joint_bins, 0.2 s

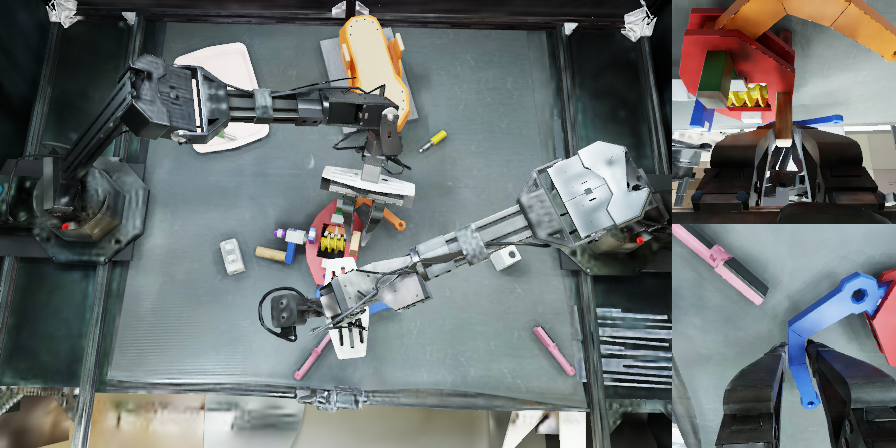R joints 21 34 -17 1 71 14, -183 -8 40, -1 -1 -100, 99 12 -1, 13. L joints 11 41 -23 -41 90 -62, -59 -14 77, -70 14 -70, -18 -98 -1, 14. Camera -284 22 937, 28 0 -96, 2 -100 1

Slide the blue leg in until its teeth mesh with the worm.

126 127 130 128 127 126 0 128 128 128 128 128 128 0
